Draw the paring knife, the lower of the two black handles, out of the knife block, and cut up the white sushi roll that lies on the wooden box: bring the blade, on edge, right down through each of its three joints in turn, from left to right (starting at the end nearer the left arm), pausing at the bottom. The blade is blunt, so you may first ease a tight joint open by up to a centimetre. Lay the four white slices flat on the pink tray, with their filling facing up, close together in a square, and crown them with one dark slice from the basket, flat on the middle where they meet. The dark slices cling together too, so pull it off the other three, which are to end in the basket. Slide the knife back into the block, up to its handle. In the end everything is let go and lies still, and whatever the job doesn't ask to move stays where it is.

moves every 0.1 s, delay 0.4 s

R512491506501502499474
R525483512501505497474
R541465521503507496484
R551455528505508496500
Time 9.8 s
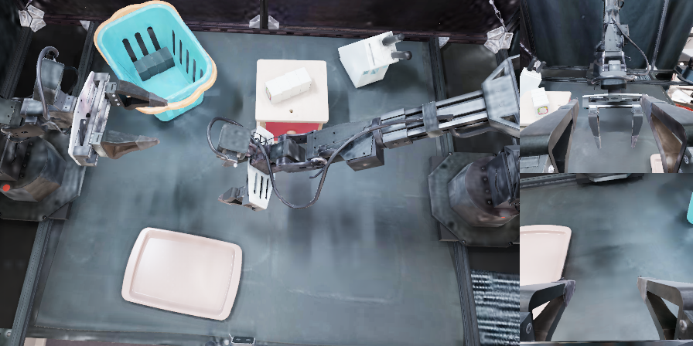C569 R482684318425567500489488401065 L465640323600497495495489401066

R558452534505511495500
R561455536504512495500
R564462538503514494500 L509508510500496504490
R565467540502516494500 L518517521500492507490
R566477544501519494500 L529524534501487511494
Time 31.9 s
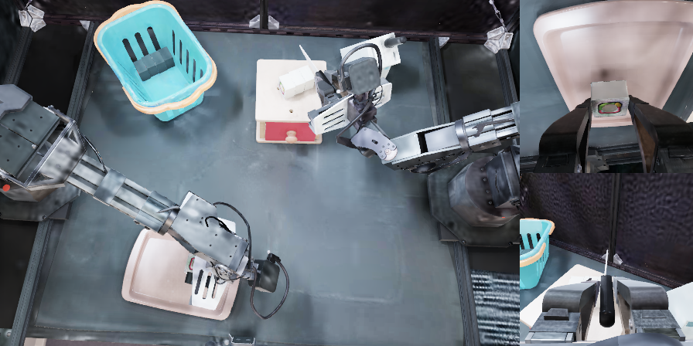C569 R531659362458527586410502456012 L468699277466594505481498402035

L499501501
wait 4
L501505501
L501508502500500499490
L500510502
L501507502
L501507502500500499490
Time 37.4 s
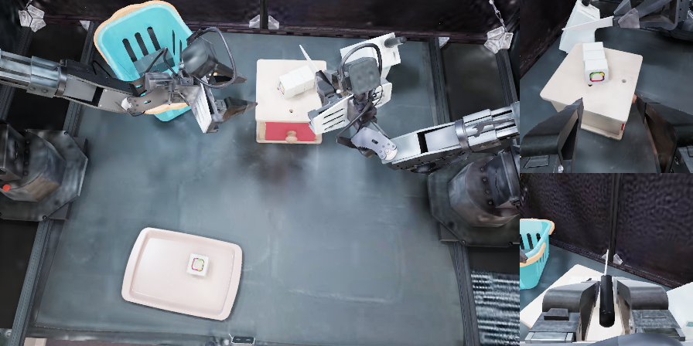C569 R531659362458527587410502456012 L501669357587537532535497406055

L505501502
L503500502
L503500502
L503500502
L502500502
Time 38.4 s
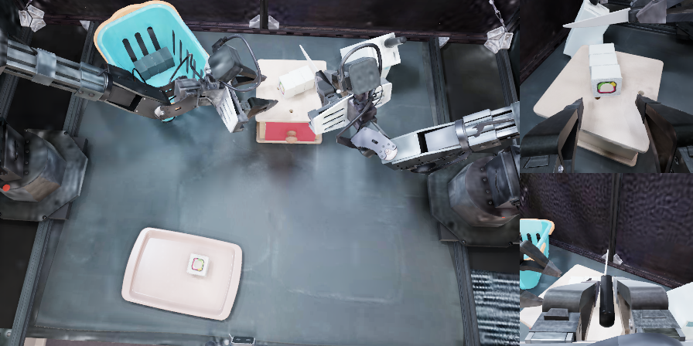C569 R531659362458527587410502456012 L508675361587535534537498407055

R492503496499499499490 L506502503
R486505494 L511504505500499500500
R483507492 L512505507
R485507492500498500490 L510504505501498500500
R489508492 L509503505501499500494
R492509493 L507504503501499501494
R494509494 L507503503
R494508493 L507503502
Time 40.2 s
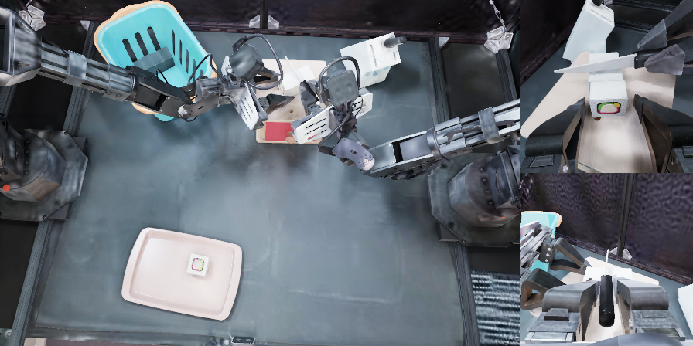C569 R524665361457528586411502455012 L517679364587535536539498408050

L499500500500500500466
L499500500500500500466
hold
hold
hold
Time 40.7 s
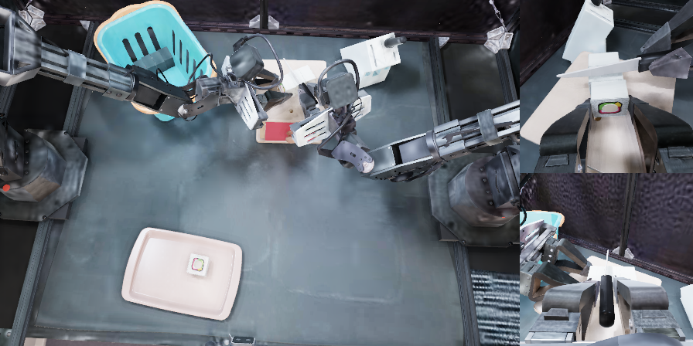C569 R523666359456528586411502454012 L517679364587535536539498408035

hold
R500499500499499499490
R499499499498498498490
R500502500
R501504501
R502504502
R502506503
R502509503
R503509503
R504507502
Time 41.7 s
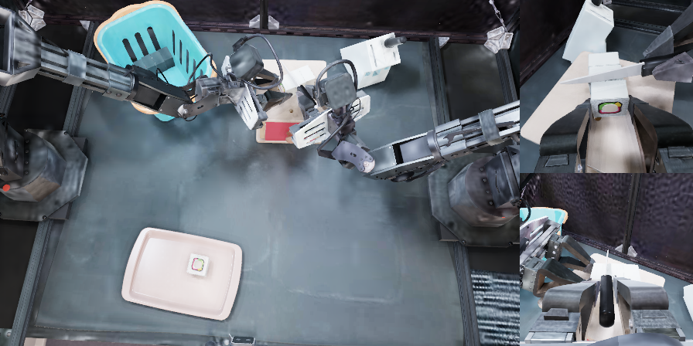C569 R522666359455529584412502452012 L516679364587535536539499408035

R505507503
R505506503
R505506503
R505506503
R505506502
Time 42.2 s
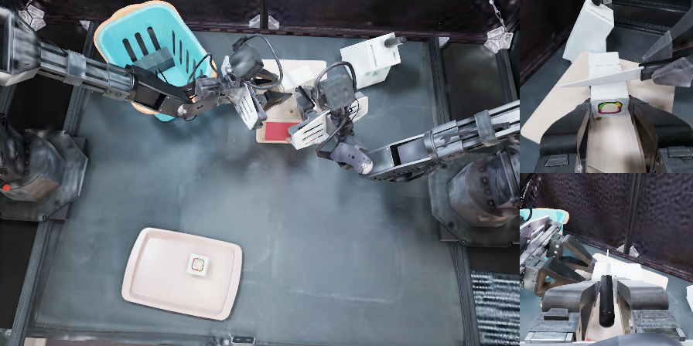C569 R522667359454529584412501452012 L516679364587535536539499408035

R504506502
R503504502
R503502502
R502501502
R501500502
R501500502
R502500502
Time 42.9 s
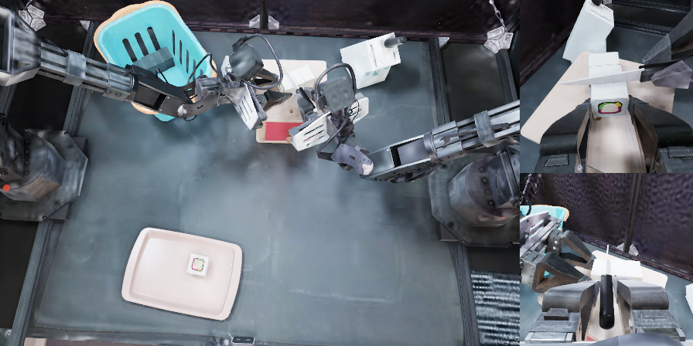C569 R522668359454529584413503451012 L516679364587535536539499408035

R501500502
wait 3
R498498499
R498498499
R499498499
R499498499
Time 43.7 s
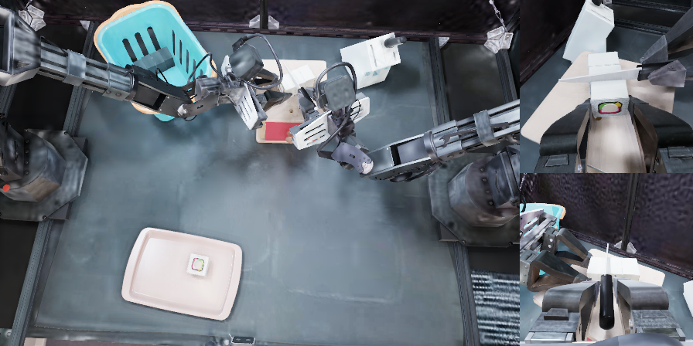C569 R523669359455530584412502453012 L516679364587535536539499408035

hold
R500499500
R500499500
R501500500
R501502500
R501504500
R501503500
R501503501
R502502501
R502502501
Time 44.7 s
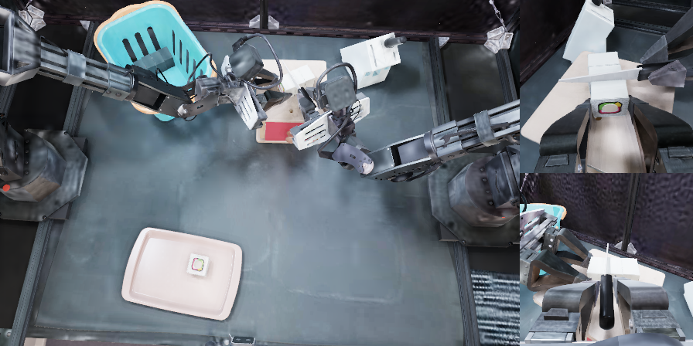C569 R523669359455530584412502452012 L516679364587535536539499408035

R501502501
R501502501
R501502501
R502502501
hold
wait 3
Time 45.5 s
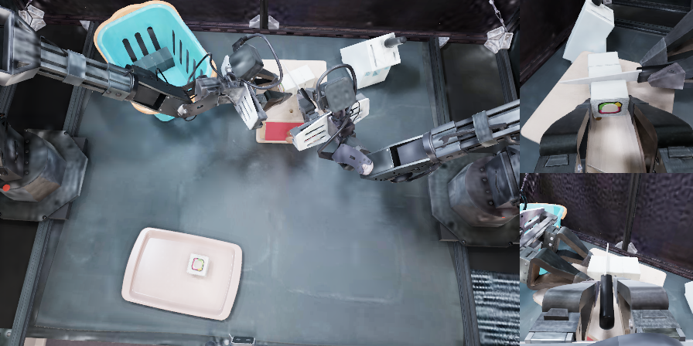C569 R523670359455529584412503452012 L516679364587535536539499408035

R501506501
R500511500
R500514500
R500513500
R499509500
R496506497 L501500500
R497505496 L502500500
R498506496 L503499500
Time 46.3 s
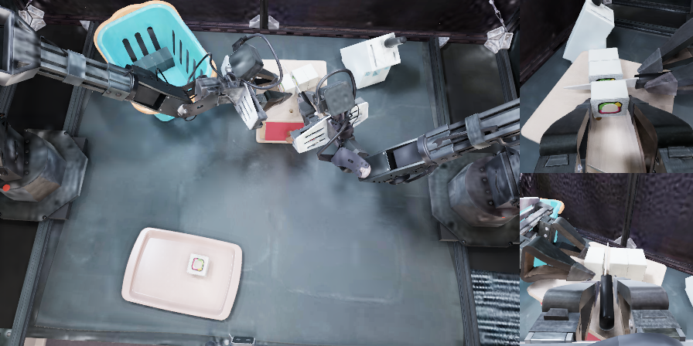C569 R524675360457531585411502454012 L516679364587535536539498408035

R498507496 L502499501
R497507495 L502499501
R497505495 L502500501
R497505495 L502500500
R497505495 L502500500
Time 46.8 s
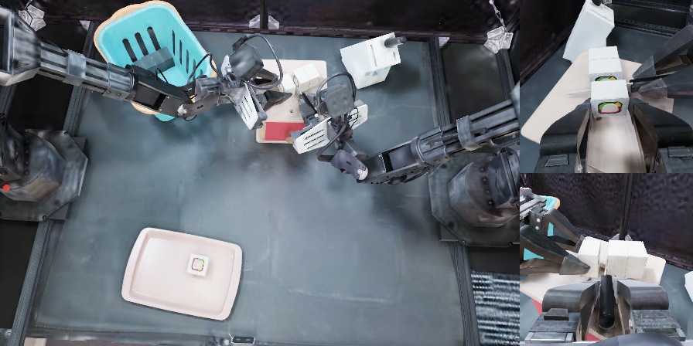C569 R524677361456529585411502454012 L516679364587535536539498408035

R497505495 L502500501
R497505495
R497505495
R497505494
R497505494
R497505494
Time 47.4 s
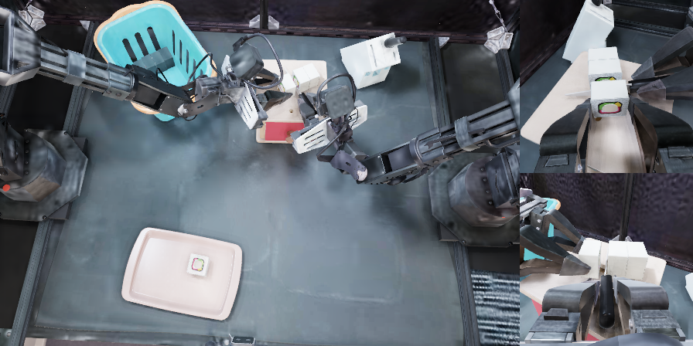C569 R524677361456528585411502454012 L517678364587535536539498408035

R497505494
R497505494
R497505494
R497505494
R498505494
R497505494
R498505494
R498505494
R498505494
R498505494
R498505494
R498505494
R498505495
R498492495
R498479495
R498465495
R497453496
R510455505497499502490 L494487497
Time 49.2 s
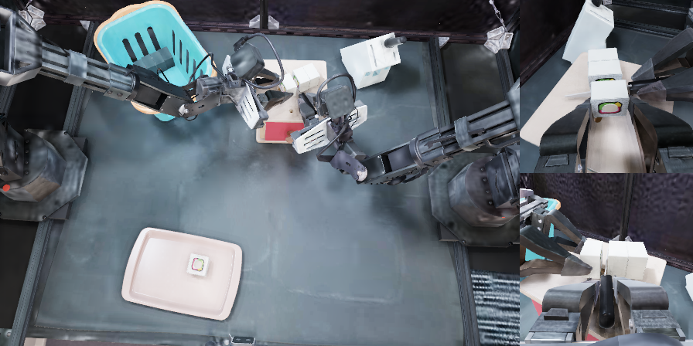C569 R524676361456528585411502454012 L517678364587535536539498408035

R525461514494499501490 L488472495
R531472518493500500490 L477462482496503502490
R530481516493499499490 L470460470492506504490
R515488507496498500490 L467479455486511509490
R504492502 L468498445483515513490
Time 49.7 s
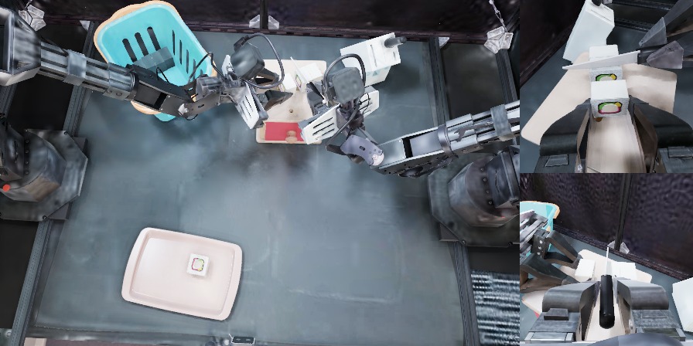C569 R530664362457534584412504453012 L516676364586535536539499408035

R497495498 L468511440482516517490
R496494497 L467515440482516520490
R495494497 L466516441485516522490
R495494498 L467516442487516523490
R495495498 L469514444489515524490
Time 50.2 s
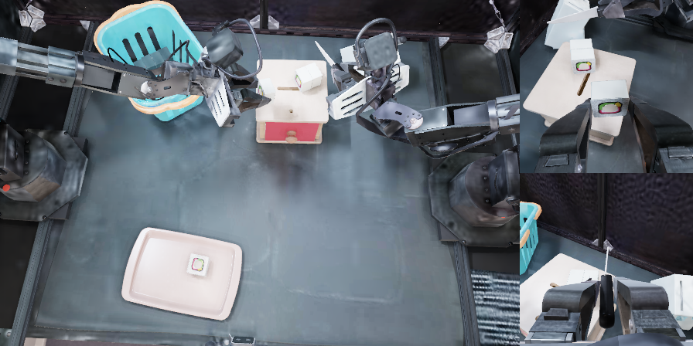C569 R539660367459541582411501454012 L502668348584552515526486404035

R496495498 L470510446491515525490
R496496498 L471509448494515525490
R497497498 L472510449495514526490
R497497499 L472513451498514527490
R498498499 L472514453500514528490
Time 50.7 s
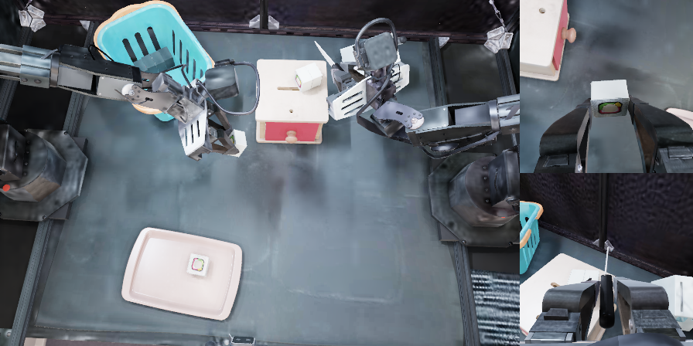C569 R539660367458540581411502454012 L487675324559579486512474404035

R499498500 L473513455502514528490
L474512457504514528490
L474511459507513527490
L474511459509514526490
L474512460512514525490
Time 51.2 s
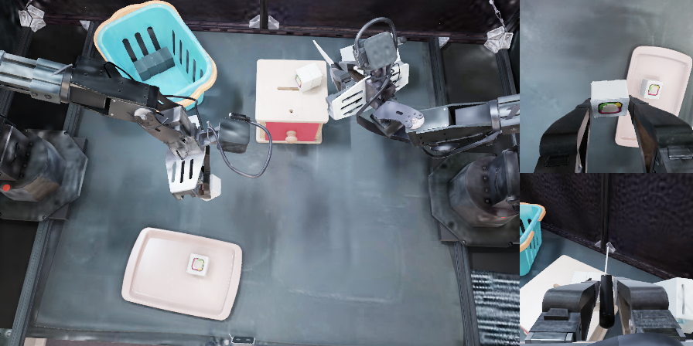C569 R538659367457540581412501453012 L474679305521595476503475403035

L474512462514513524490
L477521466514512520490
L480529471513511518490
L487534483508506511490
L493535492504502505490
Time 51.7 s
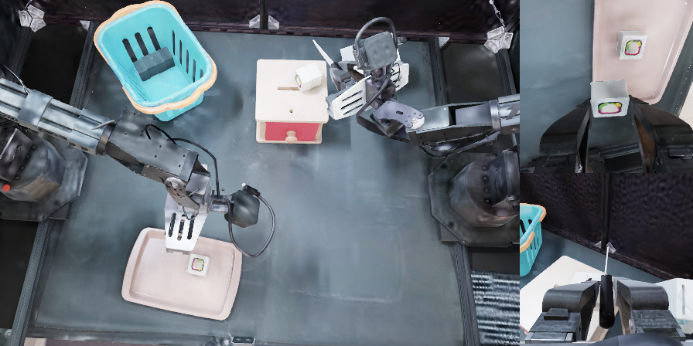C569 R538659367457539581412501453012 L462684288480598492490489401035

L497522499
L495511502
L495504502
L494502502
L494501502
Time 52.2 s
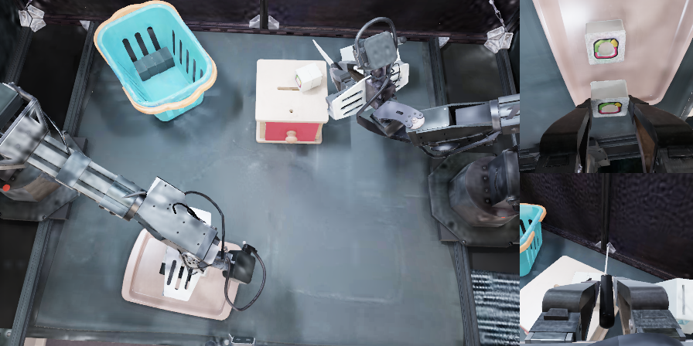C569 R538659367457539581412501453012 L458697281468594504481498402035

L494501502
L495501501
L496500500
hold
hold
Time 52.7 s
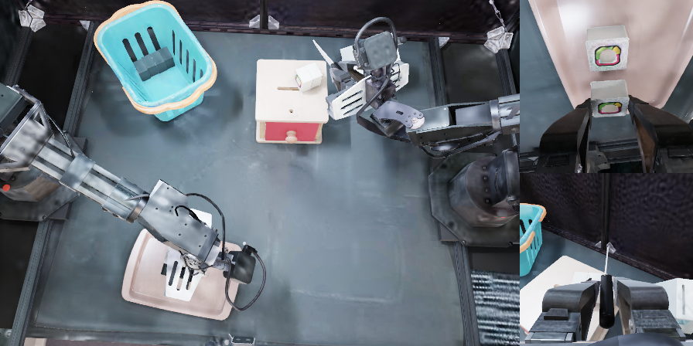C569 R538659367457539581412501453012 L458698281467594505482499402035

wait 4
L502506499
L503511498
L503514498
L503514498
L502510498
L502509498500500500490
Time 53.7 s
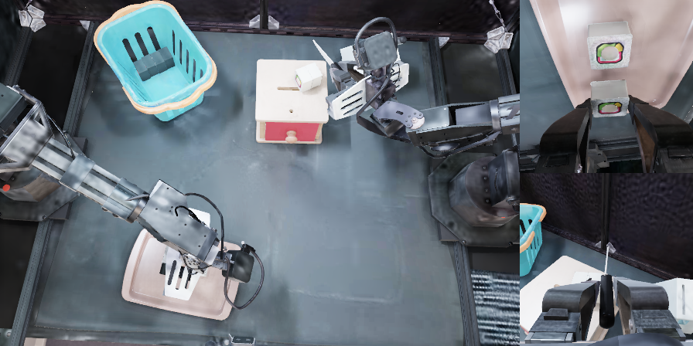C569 R538659367457539581412501453012 L457699281466594505482499402035

L502509498
L503510498
L503510498
L503507498
L503504498
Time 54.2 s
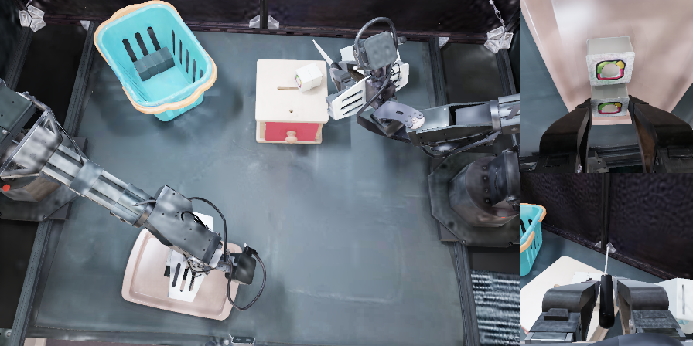C569 R538659367457540581412501453012 L458703281466594505483499402035

L503502498
L503501498
L503501498
L502500498
L502501499
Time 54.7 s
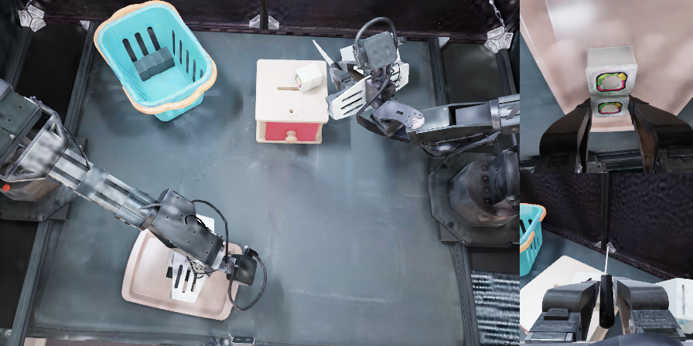C569 R538659367457540581412501453012 L458705281466594506483500402035

L501500499
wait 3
L500500499500500499514
L500500499500500499509
L501500499500499500507
hold
L499499502
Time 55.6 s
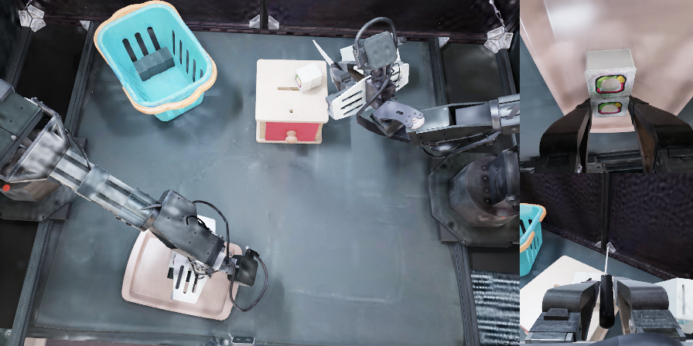C569 R538659367457540581412501453012 L459705280466594506483500402035

hold
L504486501
L508471500
L506455503498499497500
L503443508496497495500
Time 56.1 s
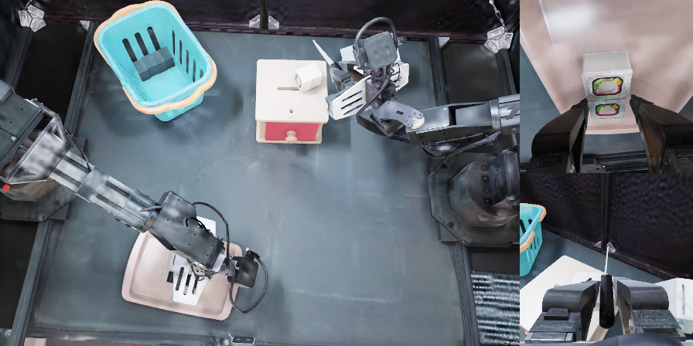C569 R538659367457540581412501453012 L459706280467594505482500402043

L508449519491494488500
L513462528487490483500
L517475537486488479513
L518482540485487478513
L519485540487487476508
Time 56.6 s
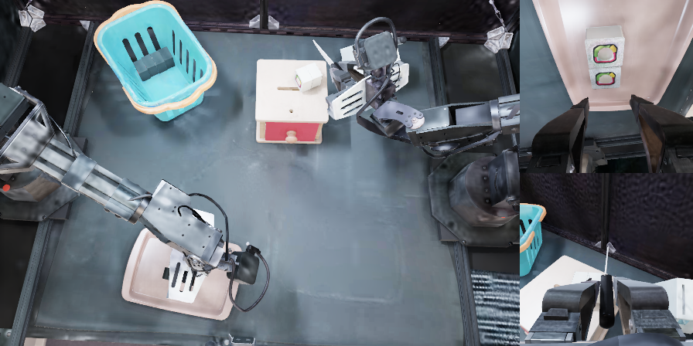C569 R538659367457540581412501453012 L460690281469595501484496401043

L520487540489486474500
L520487540492486473500
L521487541495487473500
L521487542497487473500
L521487544499487473500
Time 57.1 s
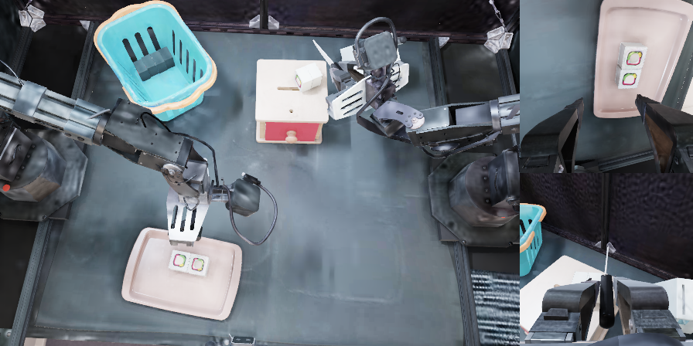C569 R538659367457540581412501453012 L469682296503597478499478403055

L522486546502486473500
L522486549504485473500
L522487550507485474500
L522486552510485475500
L523486554512485476500
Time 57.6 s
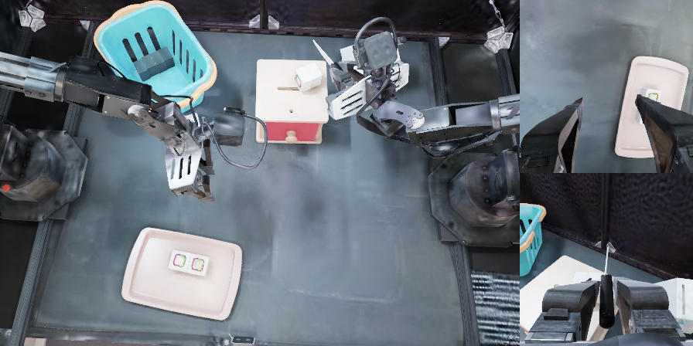C569 R538659367457540581412501453012 L480677313546586477507471405055

L523485555514485477500
L522486557516483479500
L522488558518482482500
L523493557519482486500
L524497557518481488500
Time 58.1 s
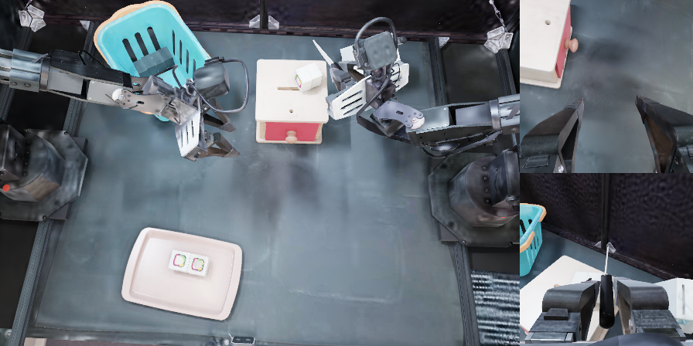C569 R538659367457540581412501453012 L493670334578563499517478404055

L529508549514486491500
L533517542511490493500
L531524531507495497500
L528524523504498499500
L517516514
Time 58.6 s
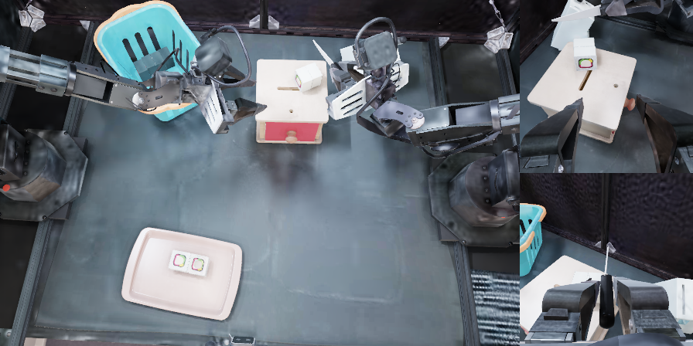C569 R538659367457540581412501453012 L505667355586539532537494407055

L507507510
L502500507
L501498506
L500499505
L500499506
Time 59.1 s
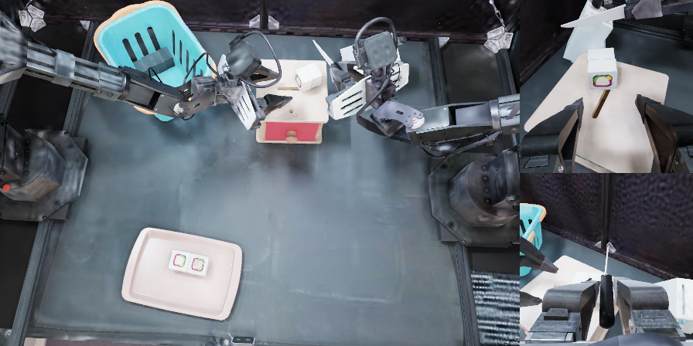C569 R538659367457540581412501453012 L515676362586536536540498408055

L500500505
L500499503
hold
hold
hold
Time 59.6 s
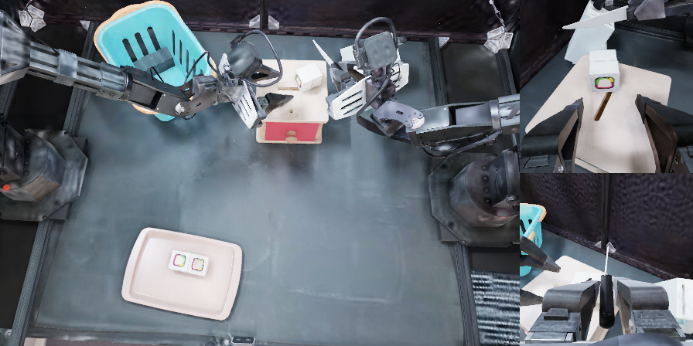C569 R538659367457540581412501453012 L516675364586535537541498409055

R493504496 L507502504
R488506494500501500490 L513503507
R484507492 L516504508500501500500
R485504492 L512505506
R490504494 L511504504500501500495
R493505496 L509503504500500500495
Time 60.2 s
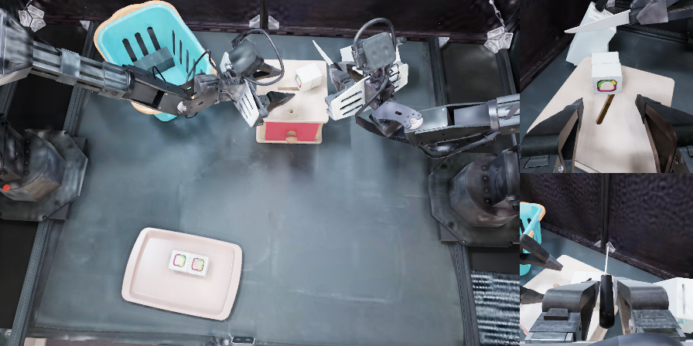C569 R537660366458540582411502454012 L518676365586535538541498409055

R494505497 L508503504
R495506497 L507503503
R495506496 L507502503
R495507496 L508502503
R497505497 L506501502
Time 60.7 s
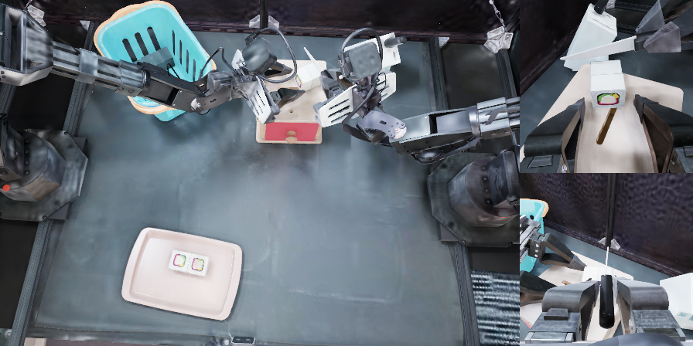C569 R533663365459540582411502454012 L523677367586535537540499408051

R498502498 L503501501
R499501498
R499501498
R499500498
R499500498 L500499500499501500460
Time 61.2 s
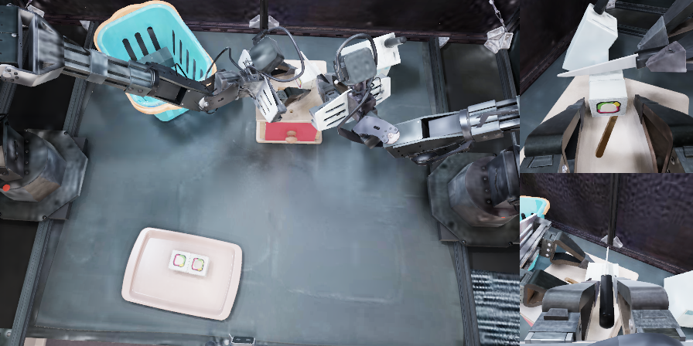C569 R532665364458540582411502454012 L525678368586535537540499408051

L500499500500501500460
L500498500500500499462
L500498500500500499465
L500498500500500499465
L500499499500500500465
hold
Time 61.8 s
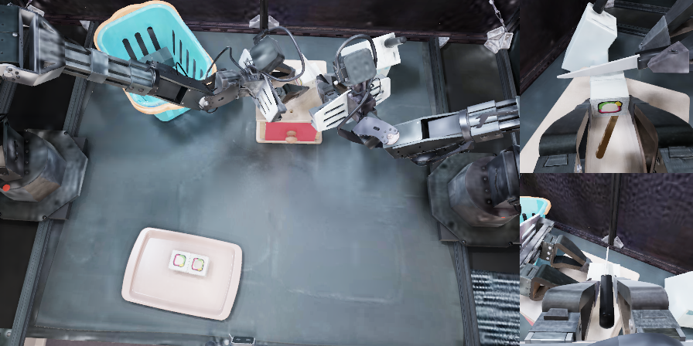C569 R532665364458540582411501454012 L525679368586535537539499408035

hold
hold
hold
R500501499502501501490
R500502498505501502490
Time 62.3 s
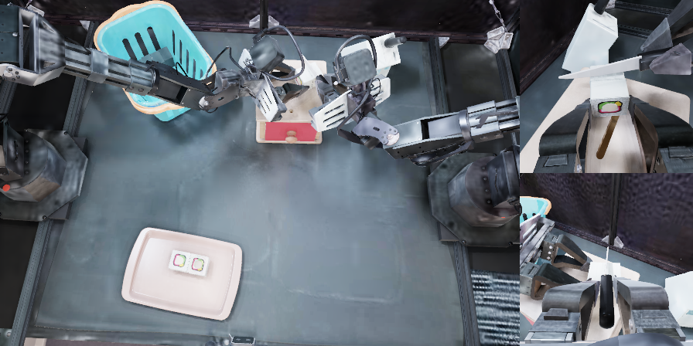C569 R532665364458539582411501454012 L525678368586535537540498408035

R500505498504500501490
R501508499
R502508501
R502509501
R503509501
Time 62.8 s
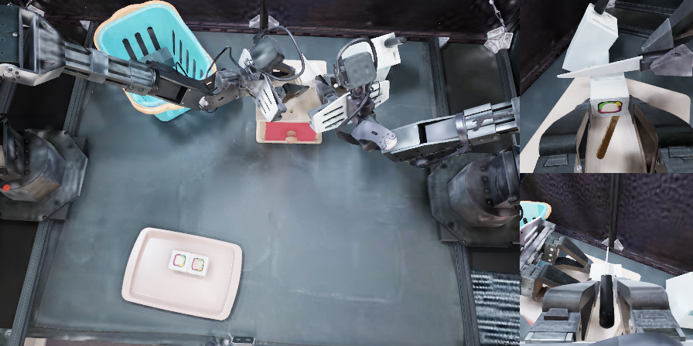C569 R531665363458536583411501454012 L525678369586535537540499408035

R503508501
R502506500
R502504500
R502503500
R502502500
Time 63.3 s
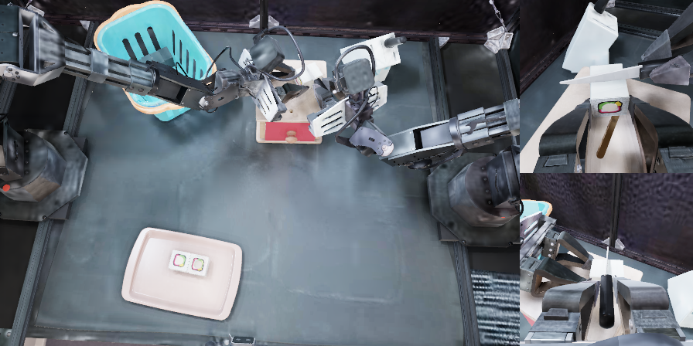C569 R531668363457535583411501454012 L525679368586535537540498408035

R502502500
R501502500
hold
R501502500
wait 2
R501505501
R501511501
R501514501
R500514501
R500512500
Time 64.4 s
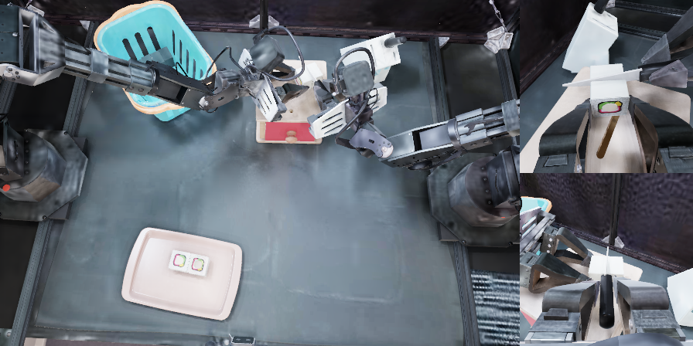C569 R531669363457535583411502454012 L525679369586535537540498408035

R501509500 L502499502
R503506501 L503500502
R504507502 L504499502
R503505502 L504500501
R501503502 L503502501
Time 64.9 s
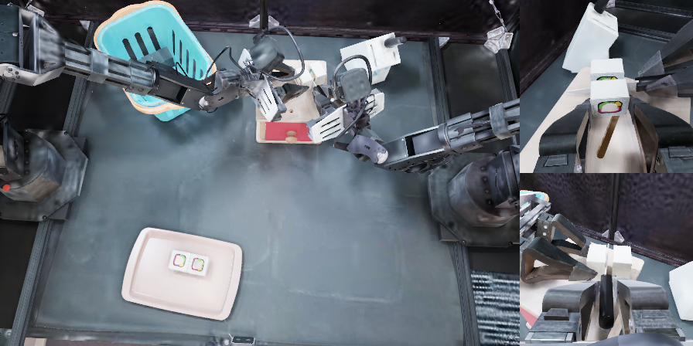C569 R532674363458536583411502454012 L525679368586535537540499408035

R500503502 L502502501
R500502502 L502503501
L502503501
L502503501
L502503501
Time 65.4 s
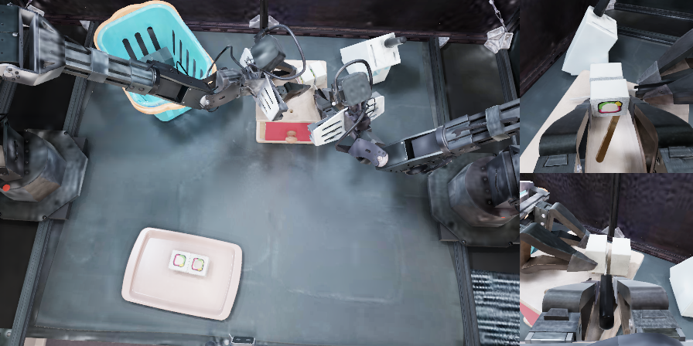C569 R532677363457536583411502454012 L526678368586534537540498408035

L501503501
L501503501
L500503501
L499503501
L500502500
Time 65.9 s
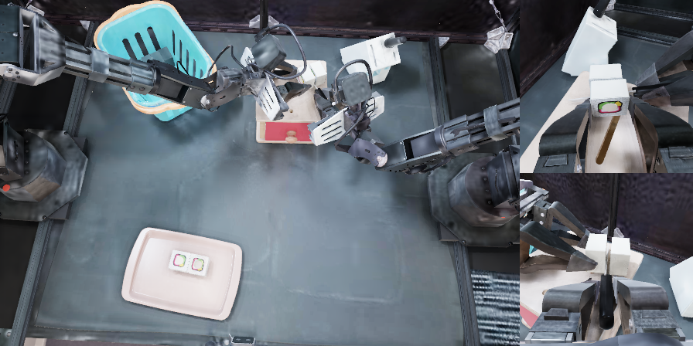C569 R533677364458535583411502454012 L526678369587534537540498408035

L500502500
L499502500
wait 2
R500485499
R500471499
R500455500
R498445500500501503490
R512452501493502501490 L493485497
R526463502487503498490 L487470494
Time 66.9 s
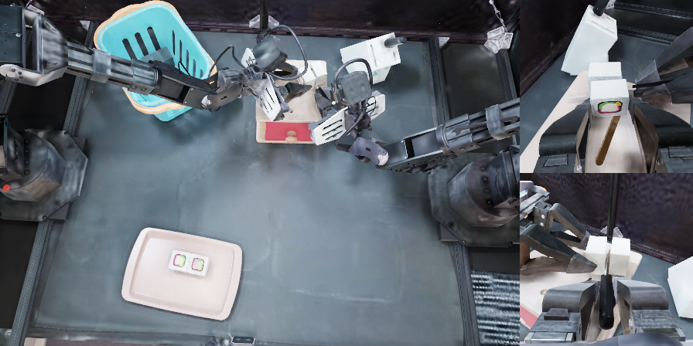C569 R533674364458537583412504453012 L526678369586535537539499408035

R537476503482504497490 L478460482493500499490
R543486504480504496490 L473457470486501499490
R544491503479504495490 L473475457478503500490
R545494503478504495490 L476491449473504501490
R544494502478505495490 L477504446470503503490
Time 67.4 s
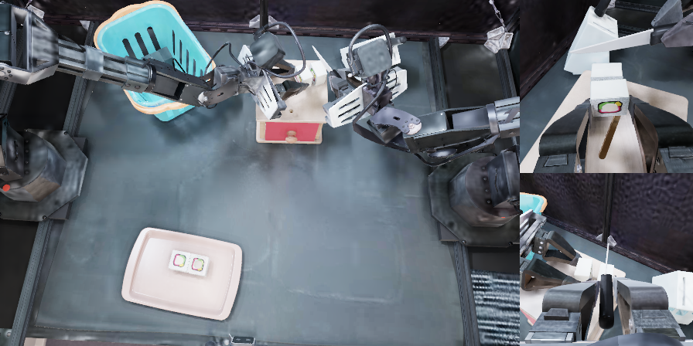C569 R541659363461548578411504454012 L523673368586536537540497408035

R543493502478505495490 L477507445470502504490
R543493502479504495490 L477508445470501506490
R542493501479504495490 L477509444470501508490
R542492502479504495490 L476509445471500511490
R540492502479504495490 L475510445475501513490
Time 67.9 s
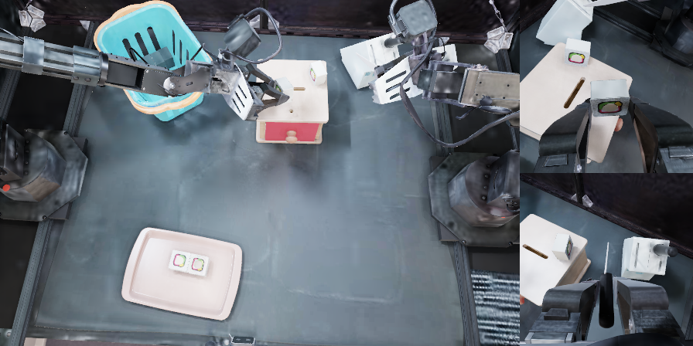C569 R562658364472575560410502457012 L512668349585550517539464415035

R527495512483504497490 L474511445477501515490
R513499520488503498490 L474511445476500516490
R498502525493502500490 L473511445477499518490
R491503527 L473510444478499519490
R490499519 L474509443480498521490
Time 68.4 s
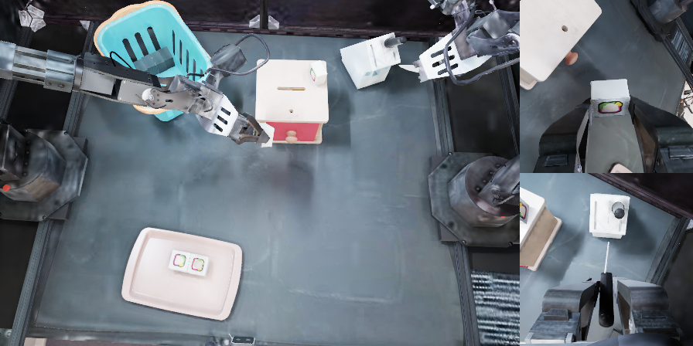C569 R582658365484592536408499461012 L501672327575566493550437440035

R493496512 L476507443482497521490
R495494506 L475508443484497524490
R496495505 L475511443486497526490
R496494505 L473513442489497528490
R497494504 L473514442492497529490
